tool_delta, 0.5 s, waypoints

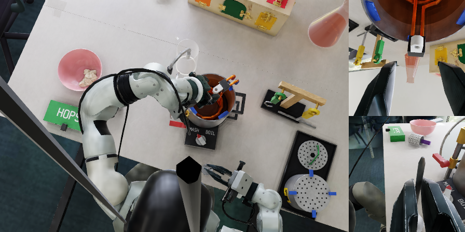R 92 824 24, -86 18 48, 49 1 87, 5. L 92 739 217, 57 77 27, -52 9 85, 45. Camera 936, 0 98 20, 100 0 0

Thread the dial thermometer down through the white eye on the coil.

R551553498505533542495 L550459441549509500501
